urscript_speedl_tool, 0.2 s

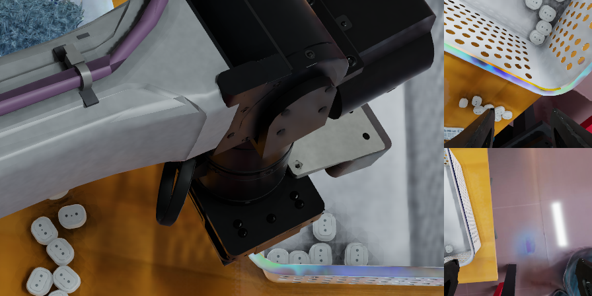R 324 470 162, 12 89 43, 96 0 -26, 90. L 7 622 183, -3 100 -2, 47 -1 -88, 43. Camera 770, 0 94 34, 100 0 0

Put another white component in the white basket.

speedl(in_tool([0.000, 0.000, 0.000, 0.00, 0.00, 0.00]), a=5) # right
rq_move(0) # right
speedl(in_tool([-0.145, 0.011, 0.025, 0.03, 0.01, 1.30]), a=5) # left
rq_move(130) # left
